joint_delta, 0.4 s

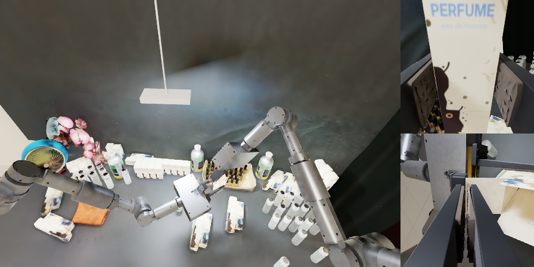R joints 131 -110 -76 -81 35 109 -7, 488 -57 349, -11 54 -83, 53 -67 -51, 1. L joints 35 90 14 -59 87 54 -154, 521 -77 262, 50 -87 0, -85 -49 -21, 37. Torso joints 11. Base. Camera 83 0 912, 75 0 -66, 1 -100 1

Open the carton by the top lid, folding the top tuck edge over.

R497499515518518496484499 L500500500500500500500496 B500500500
